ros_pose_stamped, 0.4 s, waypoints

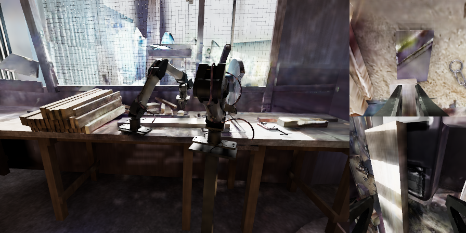R 209 -200 95, 60 17 -78, -73 -28 -62, 90. L 467 119 75, 24 8 -97, 27 -96 -1, 15. Camera -741 -364 356, 88 40 -27, 42 -91 0
right_pose: {position: {x: 0.2087, y: -0.1997, z: 0.0954}, orientation: {x: -0.774, y: 0.541, z: -0.208, w: 0.255}}
right_gripper: {position: 0.0896}
left_pose: {position: {x: 0.4668, y: 0.1188, z: 0.0749}, orientation: {x: -0.983, y: -0.133, z: -0.127, w: 0.024}}
left_gripper: {position: 0.0150}

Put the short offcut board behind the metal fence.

right_pose: {position: {x: 0.2087, y: -0.1997, z: 0.0954}, orientation: {x: -0.775, y: 0.541, z: -0.207, w: 0.255}}
left_pose: {position: {x: 0.4209, y: 0.1074, z: 0.0902}, orientation: {x: -0.986, y: -0.152, z: -0.066, w: 0.009}}
left_gripper: {position: 0.0868}
